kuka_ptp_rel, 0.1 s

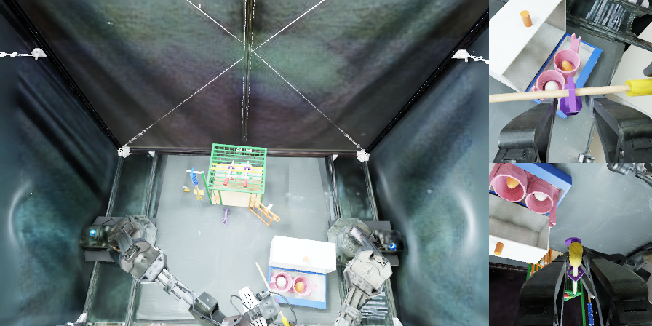R joints 52 27 -47 -25 117 -74, -293 -137 289, 37 19 -91, -46 89 0, 13. L joints -34 35 -41 44 69 -69, -229 -104 244, 30 -71 -63, -90 -44 7, 30. Camera -216 10 1234, 44 -1 -90, 1 -100 2

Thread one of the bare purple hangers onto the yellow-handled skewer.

R: GRIP(0.0)
L: PTP_REL {A1 -0.71, A2 -0.91, A3 0.31, A4 0.11, A5 1.02, A6 -0.04}
L: GRIP(30.5)
